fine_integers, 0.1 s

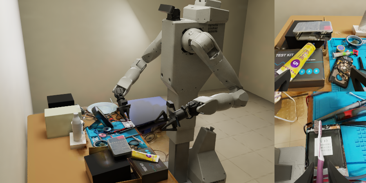R 421 -1 31, -7 75 -66, 99 -4 -15, 21. L 386 463 198, 95 -1 -33, 0 -100 1, 89. Camera 966 1697 884, -32 -88 -34, -94 34 0
42074,-97,3145,-17714,-15870,-6505,2066,38648,46276,19836,25493,16,18189,8940

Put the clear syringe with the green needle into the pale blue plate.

42008,1392,6334,-17610,-16087,-6458,2232,38649,46278,19837,25494,15,18190,8940
